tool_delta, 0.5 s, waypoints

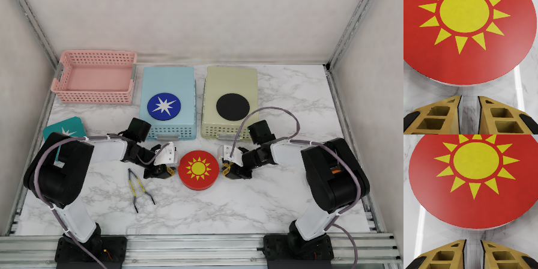R 91 936 416, -70 71 0, 2 2 100, 13. L -84 939 416, 70 71 -4, -2 -4 -100, 13. Camera 969, 1 86 51, 100 -1 0

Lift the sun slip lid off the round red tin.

R503504501499501500499 L502495500503501501499
